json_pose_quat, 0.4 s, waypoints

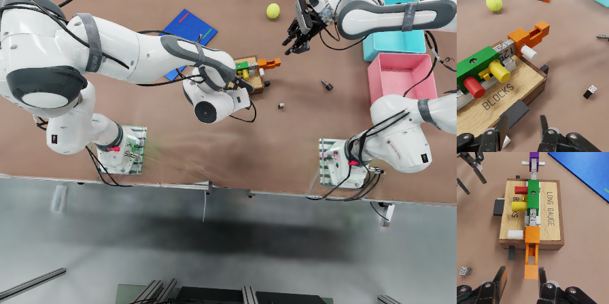R 385 -197 224, -11 49 -86, 97 26 2, 39. L 205 -30 142, 58 -34 -74, -50 -86 1, 40. Camera -246 9 1035, 22 1 -98, 6 -100 0
{"right": {"position": [0.385, -0.197, 0.224], "rotation": [0.200, -0.585, -0.768, -0.167], "gripper": 0.039}, "left": {"position": [0.205, -0.030, 0.142], "rotation": [0.096, 0.902, -0.242, 0.346], "gripper": 0.040}}

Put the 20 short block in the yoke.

{"right": {"position": [0.237, -0.222, 0.225], "rotation": [0.019, -0.633, -0.773, -0.018], "gripper": 0.038}, "left": {"position": [0.206, -0.031, 0.141], "rotation": [0.093, 0.901, -0.241, 0.348]}}
